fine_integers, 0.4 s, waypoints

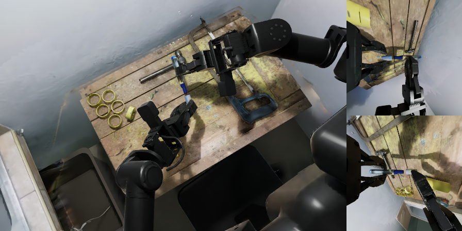R 500 25 132, 39 46 -79, 10 84 54, 19. L 394 57 107, 43 -72 -54, -33 -68 65, 24. Camera 189 254 966, 22 -14 -96, -55 -84 0
50027,2520,13153,2910,26619,7493,1906,39398,5735,10659,22251,-1687,6921,2428

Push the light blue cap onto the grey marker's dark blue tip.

50027,2520,13353,2897,26604,7544,0,40397,5797,11059,22235,-1679,6969,0
